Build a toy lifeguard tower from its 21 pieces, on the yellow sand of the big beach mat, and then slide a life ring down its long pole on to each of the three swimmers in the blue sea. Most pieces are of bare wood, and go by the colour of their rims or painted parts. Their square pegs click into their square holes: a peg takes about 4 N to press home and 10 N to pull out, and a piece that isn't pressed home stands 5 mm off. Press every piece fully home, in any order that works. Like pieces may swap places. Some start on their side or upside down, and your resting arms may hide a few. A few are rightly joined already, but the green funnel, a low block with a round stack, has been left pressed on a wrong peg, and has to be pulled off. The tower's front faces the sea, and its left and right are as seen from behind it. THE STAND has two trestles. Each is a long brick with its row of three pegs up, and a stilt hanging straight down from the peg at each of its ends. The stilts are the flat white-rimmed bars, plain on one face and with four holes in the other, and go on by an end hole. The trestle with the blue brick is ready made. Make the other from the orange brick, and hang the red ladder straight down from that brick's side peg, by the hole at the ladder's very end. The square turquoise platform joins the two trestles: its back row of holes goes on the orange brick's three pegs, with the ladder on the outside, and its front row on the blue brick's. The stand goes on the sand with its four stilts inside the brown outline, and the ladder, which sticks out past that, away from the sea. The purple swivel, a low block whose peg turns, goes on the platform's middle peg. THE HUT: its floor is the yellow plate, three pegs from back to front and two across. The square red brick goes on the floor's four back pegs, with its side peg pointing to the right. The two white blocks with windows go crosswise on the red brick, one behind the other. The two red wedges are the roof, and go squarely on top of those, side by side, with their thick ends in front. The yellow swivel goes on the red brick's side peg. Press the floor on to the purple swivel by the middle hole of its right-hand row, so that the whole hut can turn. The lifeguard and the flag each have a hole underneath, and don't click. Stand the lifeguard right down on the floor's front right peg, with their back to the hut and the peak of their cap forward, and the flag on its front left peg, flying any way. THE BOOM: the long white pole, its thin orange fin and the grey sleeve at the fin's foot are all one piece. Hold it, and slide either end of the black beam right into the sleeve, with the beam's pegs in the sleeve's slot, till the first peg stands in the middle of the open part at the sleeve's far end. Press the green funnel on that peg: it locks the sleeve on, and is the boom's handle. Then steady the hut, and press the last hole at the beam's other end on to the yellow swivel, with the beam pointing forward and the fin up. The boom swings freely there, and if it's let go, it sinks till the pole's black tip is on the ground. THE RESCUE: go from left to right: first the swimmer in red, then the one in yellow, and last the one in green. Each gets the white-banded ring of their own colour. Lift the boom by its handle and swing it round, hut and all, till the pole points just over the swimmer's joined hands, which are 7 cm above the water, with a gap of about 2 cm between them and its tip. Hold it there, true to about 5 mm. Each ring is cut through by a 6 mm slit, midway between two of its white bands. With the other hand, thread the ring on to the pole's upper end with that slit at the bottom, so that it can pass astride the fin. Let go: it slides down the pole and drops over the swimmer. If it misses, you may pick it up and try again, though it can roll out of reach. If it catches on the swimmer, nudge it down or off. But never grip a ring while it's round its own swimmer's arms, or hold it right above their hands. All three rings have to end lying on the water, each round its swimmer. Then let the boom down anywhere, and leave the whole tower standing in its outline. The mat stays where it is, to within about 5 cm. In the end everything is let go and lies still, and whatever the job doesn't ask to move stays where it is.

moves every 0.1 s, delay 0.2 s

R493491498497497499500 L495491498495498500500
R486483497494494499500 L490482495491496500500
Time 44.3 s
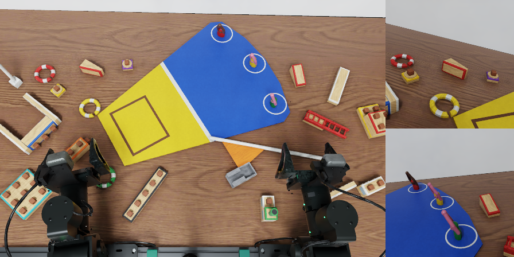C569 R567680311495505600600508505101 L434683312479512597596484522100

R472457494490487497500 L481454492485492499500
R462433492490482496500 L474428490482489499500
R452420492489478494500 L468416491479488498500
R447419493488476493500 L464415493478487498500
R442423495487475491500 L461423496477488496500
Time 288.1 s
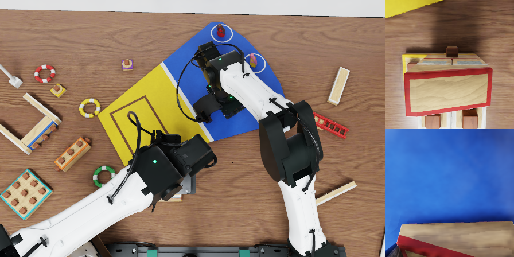C569 R532722355522597510449503586063 L488694295496597524600503503080

R473439491507491504490 L436480537503465498500
R459431483509486506490 L430483535504463498500
R446432465509478506490 L425498523503463499500
R441437453508473506490 L423509514502463499500
R444442441507470506490 L436511506502470500500
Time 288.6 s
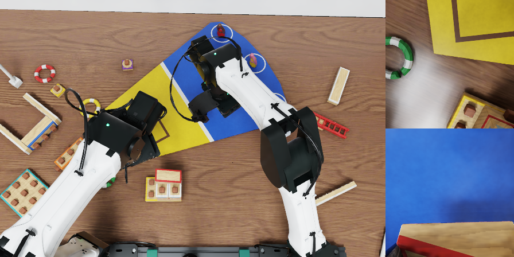C569 R526710351521597512443503582063 L463691308485597518588505547080

R451448434505469504490 L448510501501476500500
R457455430504468505490 L472505501501487500500
R459459428505467506490 L486503502501493500500
R466468421505466506490 L496503501
R468475419505465507490 L496502501
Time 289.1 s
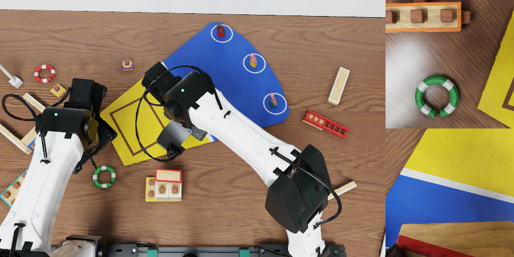C569 R502692329509597524417494555063 L441694311480597514567503574080

R478483418504465506490 L496502501
R485489420503465506490 L496502501
R494497438502472503490 L497502501
R498503456500479500490 L497502502
R500516477499488495490 L496502502
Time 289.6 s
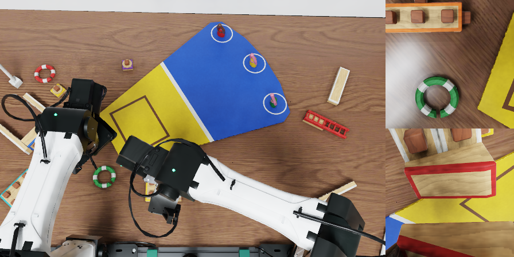C569 R490688298492595530402488513063 L441694311480597513567503574080

R500525488497492492490 L497502501
R499522493498495494490 L497502501
R500516494498496495490 L497502502
R500505494499496499490 L496502501
R500504494499496499490 L496502501
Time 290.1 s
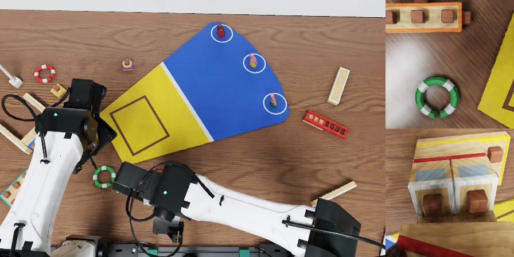C569 R489695291496596526400495503063 L441694311480597513567503575080

R500504494499496499490 L497502501
R500504494499496499490 L497502501
R500504494499496499490 L497502501
R500504494499496499490 L497502501
R500504495499497499490 L497502501
R500504495499497499490 L497502501
R500504495499497499490 L498501501
R500504495
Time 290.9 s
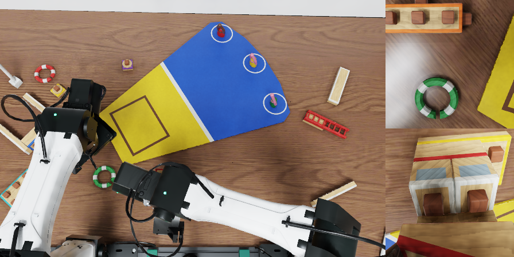C569 R489695291496596527400496501063 L440694312480597514566503575080

R500504495
R500504495
R500504495
R500504495
R500504494
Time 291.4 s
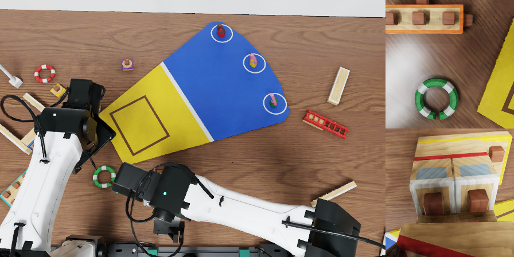C569 R489695291496596527400496501063 L440694312480597514565503576080

R500506496
R500507498498499499490
R499510496497499498490
R498513495496498498490
R498512495496498498490
R498512495496498498490
R498512495496498498490
R498512495496499498490
R498512495496499498490
R498512495496499498490
R498512495496499498490
R498512495496499498490
R498511496496499498490
R498509496497499499490
R497514495495499498490
R497519493494498497490
R497519493494498497490
R497518493494498497490
R497518493494498497490
R497518493494498497490
R497518493494498497490
R497518493494498497490
R497518493494498497490
R497518493494498497490
R497515494495499498490
R498511496496499498490
R497516493495498497490
R496522491493498497490
R496522491493498497490
R496522492493498497490
R497522492493498497490
R496521491493498497490
R497522491493498496490
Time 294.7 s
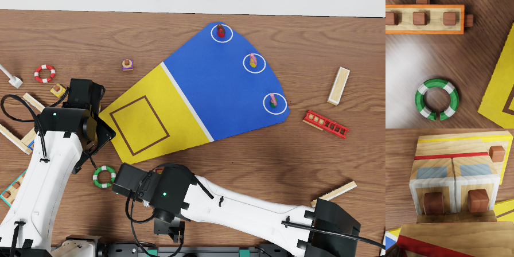C569 R489695291496596528400496500063 L440694312480597513565503576080

R498521491493498496490
R498521491493498496490
R499521491493498496490
R499521491493498496490
R499517493494498497490
R499512495496499498490
R498518493494498497490
R497523491492498496490
R497523491492498496490
R498523491492498496490
R499523490492498495490
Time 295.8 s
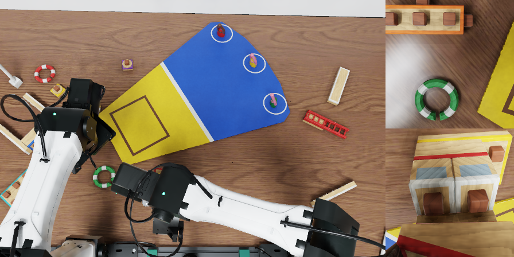C569 R488695291496596528400496500063 L440694312480597513565503576080

R499523490492498495490
R499523490492498496490
R500522490492498496490
R500523490492498496490
R500523490492498496490
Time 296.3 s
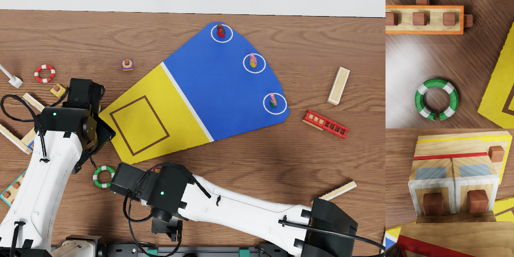C569 R488696292496596528400496500063 L440694312480597513565503576080

R500517492494498497490
R499512495496499498490
R499518493494498496490
R498524490492498495490
R498523490492498495490
R499523490492498495490
R500523490492498495490
R500523490492498495490
R500523490492498495490
R500523490492498495490
R500523490492498495490
R500523490492498495490
R500518492494498496490
R499512495496499498490
R499518493494498496490
R499524490492498495490
R499524490492498495490
R499524490492498495490
R500523490492498495490
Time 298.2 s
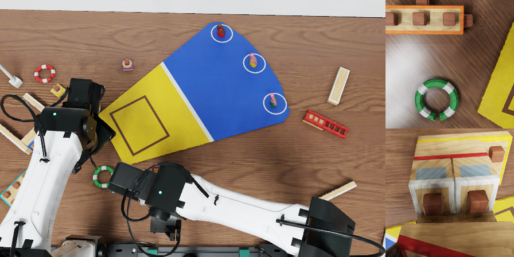C569 R487696292496596528400496499063 L440694312480597513565503576080

R500523490492498495490
R500524490492498495490
R500524490492498495490
R500524490492498495490
R500523490492498495490
R500518493494498496490
R499512496496499497490
R499518493494498496490
R499524491492498495490
R499524491492498495490
R499524491492498495490
R500524491492498495490
R500524491492498495490
R500524490492498495490
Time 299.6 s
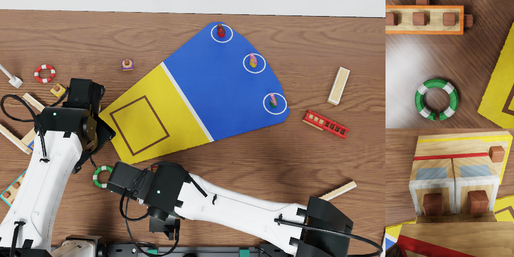C569 R486696292496596529400496499063 L440694312480597513565503576080

R500524490492498495490
R501524490492498495490
R500524490492498495490
R500518493494499496490
R499512496496499497490
R499518493494499496490
R498524491492498494490
R499524491492498495490
R499524491493498495490
R500524491493498495490
R500524491493498495490
R500524491493498495490
R500524491492498495490
R500524491492498495490
R500524491493498495490
R500518493494499497490
R499512496496499498490
R499518494495499497490
R499525491493498495490
R499524491493498495490
R499524492493498495490
R499524492493498496490
R499524491493498495490
R500524491493498495490
R499524491493498495490
R500524491492498495490
R500524491492498495490
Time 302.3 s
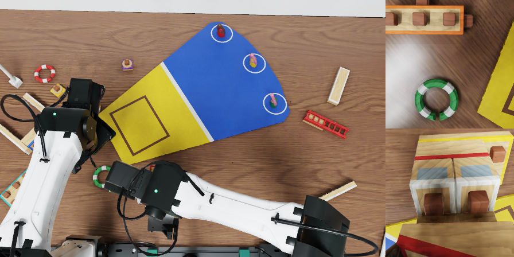C569 R486696293497596529400497499063 L440694312480597513565503576080

R500524491492498495490
R500524491492498496490
R500518493494499497490
R500513495496499497490
R499518493494499497490
R498524491492498496490
R498524491492498496490
R498524491493498496490
R498524491493498496490
R498524491493498496490
R498524491493498496490
R498524491493498496490
R499524491493498495490
R499524491493498496490
R498518494494499497490
R499512496496499498490
R498518494494499497490
R497524491492498496490
R497524492493498496490
R498524491493498496490
R499523491492498495490
R499523491492498495490
R499523491492498496490
R500524491492499496490
R500523491492498496490
R500524491492499496490
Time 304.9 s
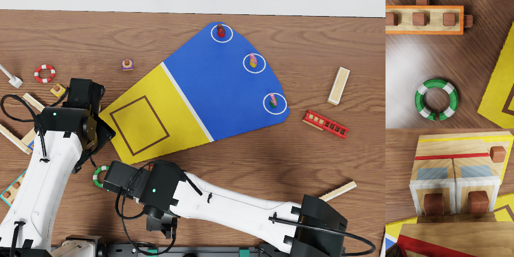C569 R485696293497596529400497499063 L440694312480597513565503576080

R499518493494499497490
R499512496496499498490
R499518494494499497490
R498524491492499496490
R498523491492499496490
R498523491492499496490
R499523491492499496490
R499523491492499495490
R499523491492499496490
R499523491492499496490
R500523491492499496490
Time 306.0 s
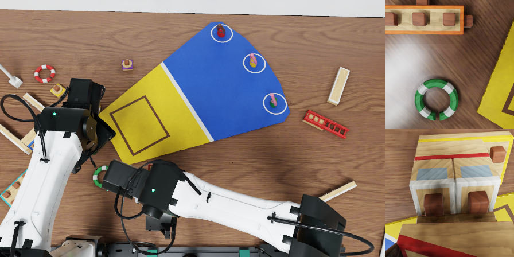C569 R485696293497596529400497499063 L440694312480597513565503576080

R500523491492499496490
R500517494494499497490
R499512497495499498490
R499518494493499497490
R498523492490499497490
R498523492490499497490
R498523491491498497490
R498523491491498496490
R499523491491498496490
R499523491491498497490
R499523491491499496490
R499523491491499496490
R499523491491499497490
R500523491491499497490
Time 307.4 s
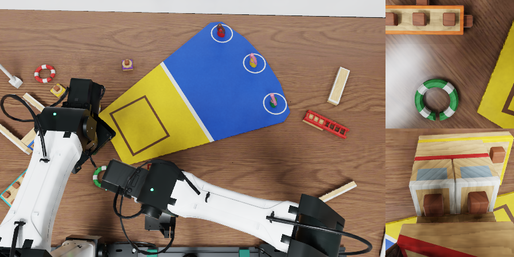C569 R484696293497596529400497499063 L440694312480597513565503576080

R500523490491498496490
R500518494493499497490
R500512497495499498490
R499518495492499497490
R499524493490499497490
R499524493490499497490
R499524493490499497490
R499523493490499497490
R499523493490499496490
R499523493490499496490
R500524493490499497490
R501524492490499497490
R501523492491499496490
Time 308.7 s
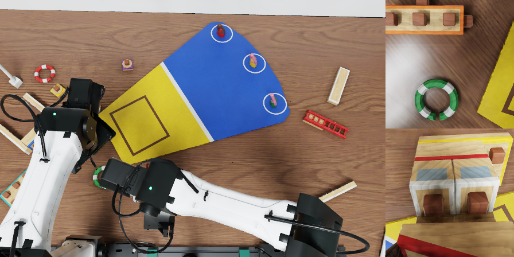C569 R484696294497596528400497498063 L440694312480597513565503576080

R500518494493499497490
R500513496496499498490
R499518493494499497490
R499524492492499496490
R499523493492499496490
R499523493492499496490
R499523492492499496490
R499523492492499496490
R499523492492499496490
R499523492492499496490
R500523493492499496490
R500523493492499496490
R499517494495499497490
R499512496497499498490
R499517495495500497490
R499523493493499495490
R499523493493499495490
R499523493493499496490
R500523493493499496490
R500523492493499496490
R500523492493499496490
R500523492493499496490
R500523492493499496490
R500523493493499496490
R500517495495500497490
R499512497497500498490
R499517495495500497490
R499523493493500496490
R498523493494500496490
R498523493494500496490
R499523493493500496490
R499523493493500496490
R499523493493500496490
R500523492493500496490
R500523492493500496490
R500523492493500496490
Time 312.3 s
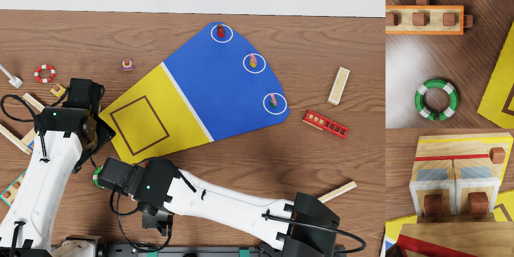C569 R483696294497596529400497498063 L440694312480597513565503576080

R500517495494500497490
R499511497496500498490
R499517495493500497490
R498523494491500496490
R498522494491500496490
R499522492491499497490
R500522492491499497490
R500522492491499497490
R500522492491499497490
R500522492491499497490
R500522492491499497490
R500522492491499497490
R501526495493500494508
R502530498495500492500
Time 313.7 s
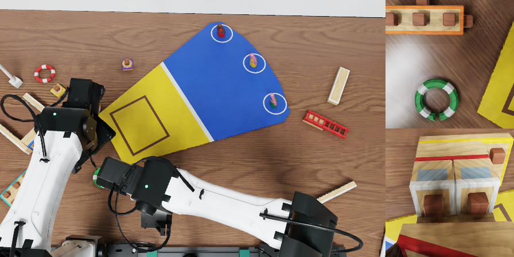C569 R482696294497596529400497498063 L440694312480597513565503576080

R503535497495500491500
R504538496494500490500
R508531497495500491500
R509534496494501490500
R511538492492501489500
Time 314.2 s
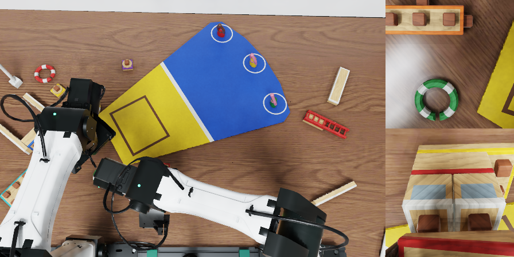C569 R481700295501596528400501498064 L440694312480597513565503576080

R513541489489500489500
R516544485487501489500
R518547481485501489500
R517545481485501489500
R516544482485501490500
R516542482485501490500
R516542482485501490500
R512532486488500493500
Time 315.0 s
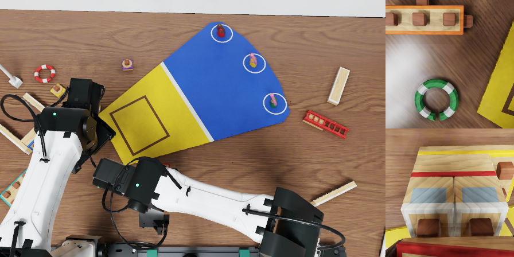C569 R481702295502596527400503498064 L440694312480597513565503576080

R508522489490500496500
R508524489490500495500
R509525489490501495500
R509525489490501495500
R510525489490501495500
R510524488490500495500
R510524488490500495500
R509524489490501495500
R510524489490501494500
R507519487491499496490
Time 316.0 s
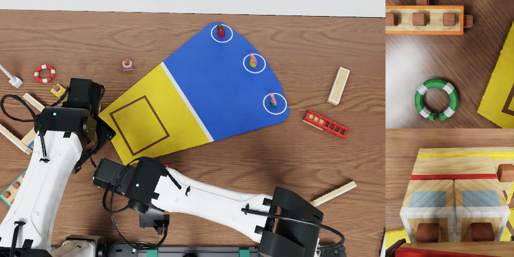C569 R481702295502596527400502498063 L440694312480597513565503576080

R504514486493498497490
R502508488495498498490
R501502491497499500490
R499496493499499502490
R497491495500499503490
R500495497499500503490
R503499499498502504490
R502498499498502504490
R501498499498502503490
R501498498498501503490
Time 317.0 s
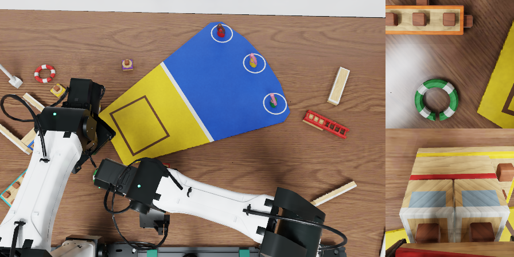C569 R481702295500596528400501498063 L440694312480597513565503576080

R500498498498501503490
R501498498498501502490
R501498498498501502490
R500498498498502502490
R501498498498501502490
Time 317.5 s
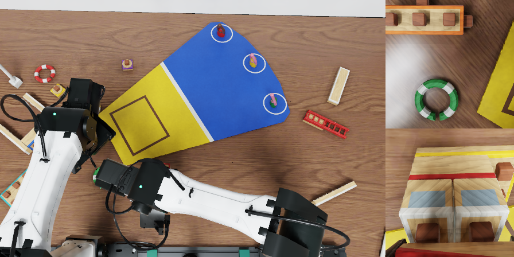C569 R481702295500596528400500498063 L440694312480597513565503576080

R501498499498502502490
R501498499498501502490
R500500498
R500502498499502501490
R501502498
R501502499
hold
R501502499
R501502499
R501502499
R501502499
R501502500
R501502498
R501503497498502501490
R501502497498502501490
R501503497498502501490
R501502497498502501490
R501502497498502501490
R501502497498502501490
R501503497498502501490
R501503497498502501490
R501503497498502501490
R501503497498503501490
R501503497498503501490
R501503497498503501490
R501503497498503501490
R501503497498503501490
R501503497498503501490
R501503497498503501490
R501503497498503501490
R501503497498503501490
R501503497498503501490
R501503496498503501490
R501503496497503501490
R501503496498503501490
R501503496498503501490
R501503496497503501490
R501503496497503501490
R501503496498503501490
R501503496498503501490
R501503496498503501490
R501503496497503501490
R501503496497503501490
R501503496497503501490
R501503496497503501490
R501503496497503501490
R501503496497503501490
R501503496497503501490
R501503496497503501490
R501503496497503501490
R501503496497503501490
R501503496497503501490
R501503496497503501490
R501503496497503501490
R501503496497503501490
R501503496497503501490
R501503496497503501490
R501503496497503501490
R501503496497503501490
R501503496497503501490
R501503496497503501490
R501503496497503501490
R501503496497503501490
R501504496497503501490
R501503496497503501490
R501503496497503501490
R501503496497503501490
R501504496497503501490
R501503496497503501490
R501503496497502501490
R501504496497503501490
R501503496497503501490
R501503496497503501490
R501503496497503501490
R501504496497502501490
R501503496497503501490
R501503496497503501490
R501504496497502501490
R501503496497502501490
R501503496497503501490
R501504496497503501490
R501503496497502501490
R501503496497503501490
R501504496497503501490
R501503496497503501490
R501503496497503501490
R501504496497503501490
R501504496497503501490
R501504496497503501490
R501504496497503501490
R501504496497503501490
R501503496497503501490
R501503496497503501490
R501504496497502501490
R501504496497503501490
R501504496497503501490
R501503496497503501490
R501503496497502501490
R501504496497503501490
R501503496497503501490
R501503496497503501490
R501504496497502501490
R501504496497503501490
R501504496497503501490
R501504496497503501490
R501503496497503501490
R501503496497503501490
R501504496497503501490
R501504496497503501490
R501503496497503501490
R501503496497503501490
R501503496497503501490
R501507497498502499508
R501511499498501497500
R502516499498501496500
R503521498497501495500
R506530495494501492500
R510539491491501490500
R514547486489502489500
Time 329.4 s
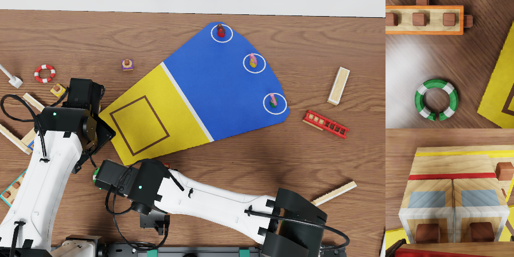C569 R481702295500596529400501498063 L440694312480597513565503576080

R518555482486502487500
R518551483486502488500
R516549483487502489500
R516548483487501489500
R516548483487501489500
R512538487489502492500
R507527491492502495500
R507527490492502495500
R509532490491501494500
R509533490491501493500
R509533490491501493500
R509533489491502493500
R509533490491502494500
R509532490491502494500
R509532490491501493500
R509527490492501494490
R510522491493501494490
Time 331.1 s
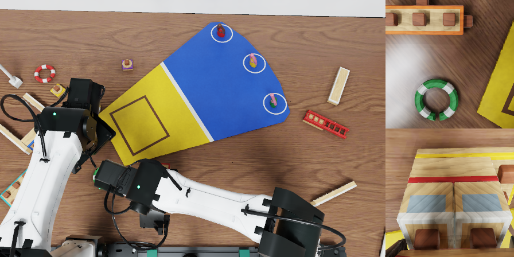C569 R481703295501596528400502498063 L440694312480597513565503576080

R508516492494501496490
R507510494496500497490
R505504495497500499490
R503497496498500500490
R501494498499500502490
R498490499501500504490
R500493497500501504490
R501497496499502504490
R501497496498502504490
R501497496498502503490
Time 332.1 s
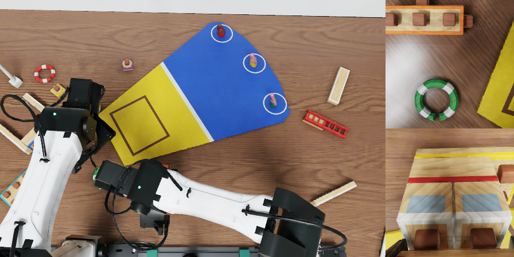C569 R481703295500596529400501498063 L440694312480597513565503576080

R501497496498502502490
R501497496498502502490
R500497496498502502490
R500497496498502502490
R501497496498502502490
R501497496498502502490
R500497496498502502490
R501497496498502502490
R501497496498502502490
R501497496498502502490
R501497496498502502490
R501497496498502502490
R500497496498502502490
R500497496
R500497497
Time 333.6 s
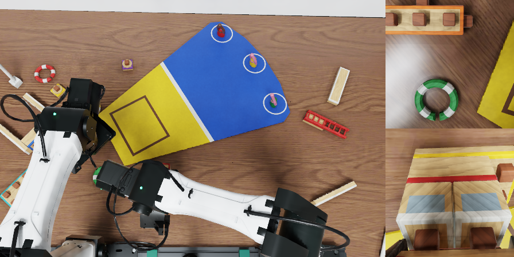C569 R481703295499596529400500499063 L440694312480597513565503576080

R500497497
R500497497
R500497497
R500497497
R500498497
R500498498
